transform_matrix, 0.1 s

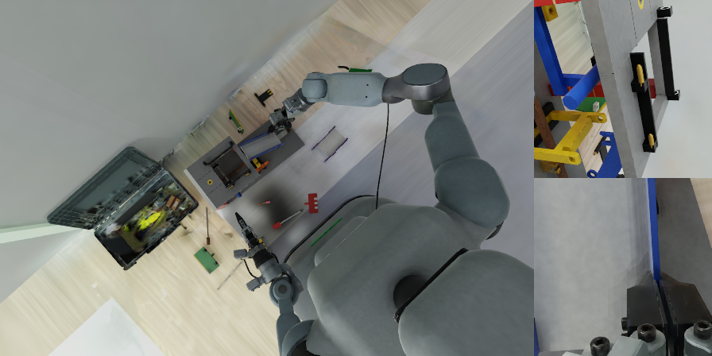R 480 -114 109, 10 65 -75, 98 -18 -3, 3. L 304 195 279, 93 -14 -34, 31 -20 93, 101. Camera 294 68 1283, 4 -4 -100, -68 -74 0
right matrix: 0.160 0.982 0.096 0.480 0.733 -0.184 0.655 -0.114 0.661 -0.034 -0.750 0.109; gripper: 0.003
left matrix: 0.196 0.307 0.931 0.304 0.969 -0.204 -0.137 0.195 0.148 0.930 -0.337 0.279; gripper: 0.101

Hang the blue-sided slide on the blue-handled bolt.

right matrix: 0.128 0.989 0.078 0.484 0.735 -0.147 0.662 -0.106 0.666 -0.027 -0.746 0.112; gripper: 0.000
left matrix: 0.197 0.307 0.931 0.304 0.969 -0.204 -0.137 0.195 0.148 0.930 -0.338 0.279
